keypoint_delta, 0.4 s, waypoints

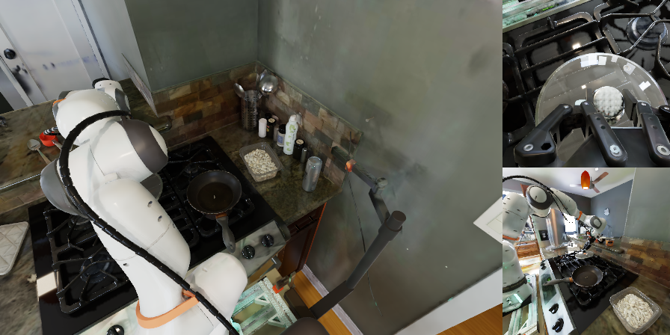R -414 731 602, 15 80 -59, -98 7 -16, 41. Camera 886, 0 73 69, 100 0 0

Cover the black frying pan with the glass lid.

R696480533453493480533486492
